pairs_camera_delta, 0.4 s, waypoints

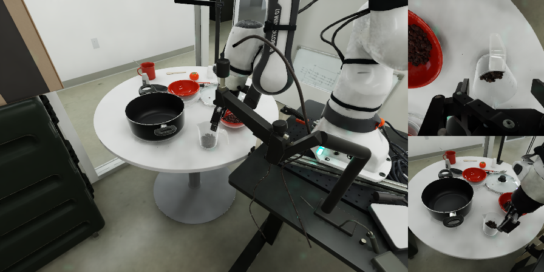R 50 -49 789, -19 69 70, -37 61 -70, 88. Camera 597, 0 -76 -65

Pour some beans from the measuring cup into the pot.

position x=-1 y=+17 z=+15
